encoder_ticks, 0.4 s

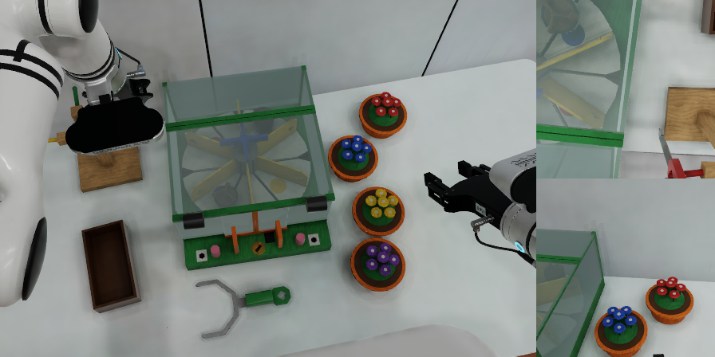R joints -14 84 -122 -123 6 41 40, 351 -266 150, 74 12 -66, 16 -99 0, 45. L joints -79 -108 70 23 -15 -74 -198, 543 156 158, 31 1 -95, -5 100 0, 7. Camera 103 35 782, 42 -8 -90, -19 -98 0
1891,3007,662,648,2113,2517,2503,45,1151,817,2844,2309,1876,1201,-207,7

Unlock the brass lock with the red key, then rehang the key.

1867,2994,585,611,2093,2479,2453,44,1164,792,2853,2379,1888,1158,-239,0
